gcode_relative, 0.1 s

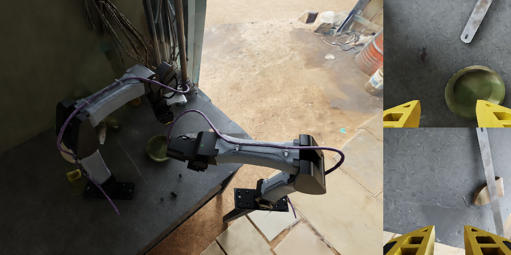R 121 -53 144, 39 1 -92, 89 -25 38, 22. L 285 91 166, 7 -18 -98, -90 -44 1, 45. Camera -154 -41 835, 50 3 -87, 6 -100 0

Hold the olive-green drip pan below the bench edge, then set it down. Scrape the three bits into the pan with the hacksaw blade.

T1 G91 G1 X-1.6 Y9.4 Z-5.7 A-0.6 B-0.7 C2.2 S21.5
T2 G91 G1 X-1.6 Y-8.5 Z-5.6 A0.4 B0.3 C-2.4 S44.3
